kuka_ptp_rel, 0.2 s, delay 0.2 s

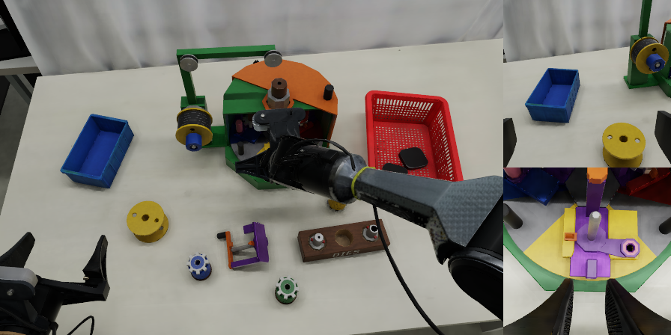R joints 45 111 -72 -34 38 68, 361 -37 105, 50 2 -87, 3 -100 0, 22. L joints 2 1 -2 -10 22 11, 176 286 200, 96 -4 -27, -5 -100 -3, 99. Camera -6 8 716, 51 1 -86, -1 -100 -2

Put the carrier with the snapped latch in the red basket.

R: PTP_REL {A1 -0.65, A2 1.56, A3 0.03, A4 -0.96, A5 -1.60, A6 0.73}
R: GRIP(20.6)
